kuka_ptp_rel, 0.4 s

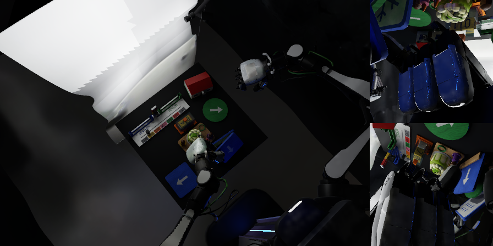R joints -16 -39 81 -97 56 27, 408 -290 159, -43 44 -79, -71 -70 0, 25, tips 40 97 67, 43 46 72, 23 74 5, 38 72 -9, 49 71 -26. L joints 10 -59 32 55 51 -47, 307 -11 155, -22 -89 -39, 90 -3 -44, 6, tips 34 -88 71, 34 -55 72, 17 -76 7, 31 -76 -4, 42 -79 -24. Camera 215 248 1392, 21 -19 -96, -68 -74 0

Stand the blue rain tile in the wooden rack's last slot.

R: GRIP(30.2)
L: PTP_REL {A1 8.53, A2 -1.99, A3 -7.00, A4 26.10, A5 8.09, A6 -8.93}
L: GRIP(0.0)
